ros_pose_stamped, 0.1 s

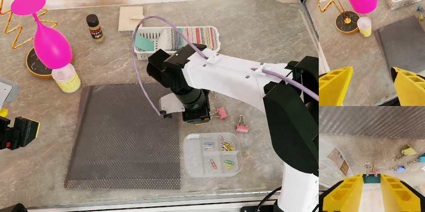R 284 -134 58, 9 -34 -94, 100 1 9, 32. L 235 304 166, 52 -25 -82, -42 -91 1, 79. Camera -21 -11 703, 45 -1 -89, -5 -100 -1
right_pose: {position: {x: 0.2844, y: -0.1342, z: 0.0581}, orientation: {x: 0.698, y: 0.694, z: -0.087, w: 0.153}}
right_gripper: {position: 0.0323}
left_pose: {position: {x: 0.2348, y: 0.3039, z: 0.1657}, orientation: {x: 0.931, y: -0.204, z: 0.294, w: 0.068}}
left_gripper: {position: 0.0795}

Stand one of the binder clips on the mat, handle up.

right_pose: {position: {x: 0.2941, y: -0.0847, z: 0.0897}, orientation: {x: 0.777, y: 0.585, z: 0.077, w: 0.219}}
right_gripper: {position: 0.0272}
left_pose: {position: {x: 0.2347, y: 0.3039, z: 0.1655}, orientation: {x: 0.931, y: -0.204, z: 0.293, w: 0.069}}
left_gripper: {position: 0.0797}
